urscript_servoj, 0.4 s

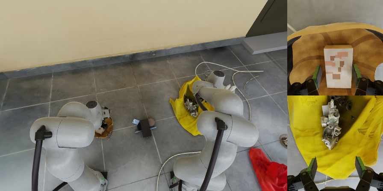R joints -17 8 -1 -123 0 131 -43, 527 -485 176, 0 0 -100, 42 -91 0, 82. L joints -40 5 37 -158 -5 161 31, 385 302 36, 0 2 -100, -47 -88 -1, 68. Camera -128 4 1224, 57 -3 -82, -1 -100 3
servoj([-0.2972, 0.1421, -0.0261, -2.1523, -0.0017, 2.2929, -0.7473]) # right
rq_move(15) # right
servoj([-0.6935, 0.0825, 0.6533, -2.7651, -0.0942, 2.8136, 0.5459]) # left
rq_move(58) # left

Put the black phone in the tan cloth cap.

rq_move(14) # right
servoj([-0.6736, -0.2786, 0.6382, -2.7620, 0.3061, 2.5115, 0.1525]) # left
